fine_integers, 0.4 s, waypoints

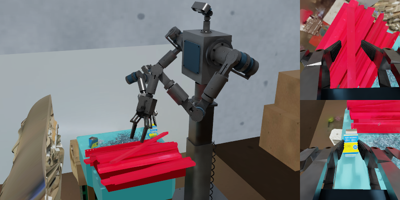R 351 27 73, 1 69 -73, 100 0 1, 36. L 547 342 169, 38 23 -90, 51 -86 0, 58. Camera 982 1739 908, -32 -88 -34, -94 34 0
35126,2674,7291,-17786,-17839,-7142,3649,54748,34187,16933,-28384,-7845,-6633,5847

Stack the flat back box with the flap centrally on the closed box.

35009,2758,5271,-17829,-17794,-7090,3533,54754,34168,16929,-28393,-7827,-6636,6002
